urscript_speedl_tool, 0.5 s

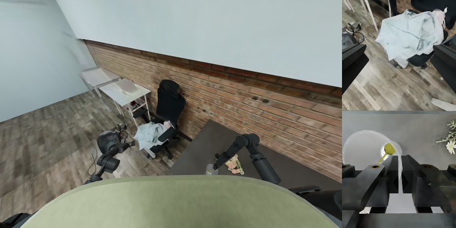R 321 799 250, -13 99 -7, 88 15 44, 4. L -403 783 468, 1 67 74, 100 -2 0, 78. Base. Camera 931, -2 69 73, 100 2 0

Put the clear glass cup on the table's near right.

speedl(in_tool([-0.138, 0.137, -0.019, 0.01, -0.09, -0.64]), a=5) # right
rq_move(255) # right
speedl(in_tool([0.000, 0.000, 0.000, 0.00, 0.00, 0.00]), a=5) # left
rq_move(0) # left
set_base([0.000, 0.000, 0.003])
